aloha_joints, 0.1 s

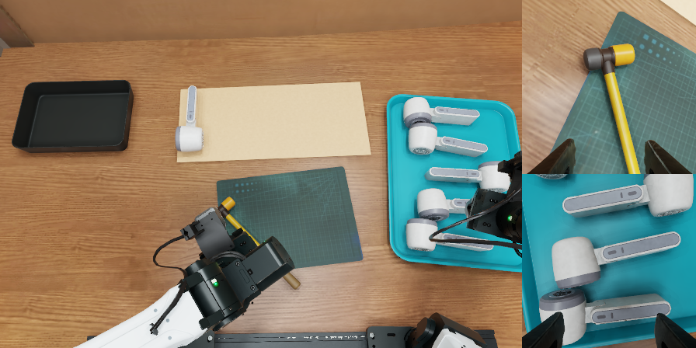R joints -27 63 53 -57 -5 -10, 226 -349 163, 38 -11 -92, -28 -96 0, 57. L joints -58 68 35 -41 -32 -86, 194 111 95, 58 9 -81, 47 -85 25, 43. Camera 65 39 801, 35 2 -94, -1 -100 -2
[-1.007, 1.185, 0.607, -0.711, -0.567, -1.494, 0.46, -0.463, 1.107, 0.924, -0.986, -0.083, -0.181, 0.61]

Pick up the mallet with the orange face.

[-1.129, 1.316, 0.709, -0.790, -0.713, -1.762, 0.36, -0.521, 1.204, 1.031, -1.080, -0.072, -0.248, 0.54]
